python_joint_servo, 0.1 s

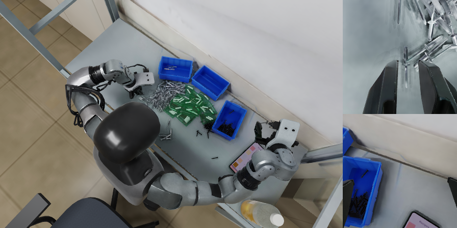R joints -67 -57 -9 10 -13 75 86, 374 -259 208, 71 37 -60, 44 -90 -4, 82. L joints -39 84 -10 -24 -88 89 -1, 217 214 40, 20 -17 -96, -61 -79 1, 17. Camera 30 -128 881, 23 20 -95, 67 -74 0
right.servo_j([-1.172, -0.992, -0.155, 0.176, -0.233, 1.317, 1.495])
right.gripper.move(0.082)
left.servo_j([-0.679, 1.465, -0.179, -0.425, -1.530, 1.548, -0.014])
left.gripper.move(0.017)

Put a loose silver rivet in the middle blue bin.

left.servo_j([-0.689, 1.461, -0.197, -0.415, -1.540, 1.548, -0.004])
left.gripper.move(0.016)
